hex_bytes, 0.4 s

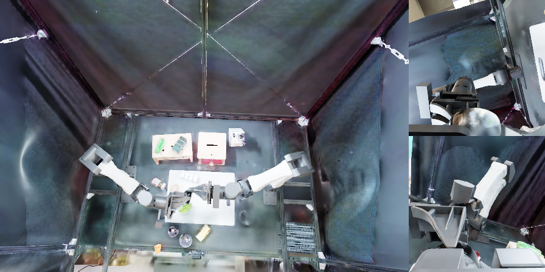R -56 1126 212, -100 1 6, 5 -34 94, 6. L -72 1134 182, 99 1 -13, 3 94 33, 70. Camera 1345, 0 92 39, 100 0 0

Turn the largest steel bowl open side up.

7F87F58038067FB7F7FFF7D88087F97ED7D07EB000
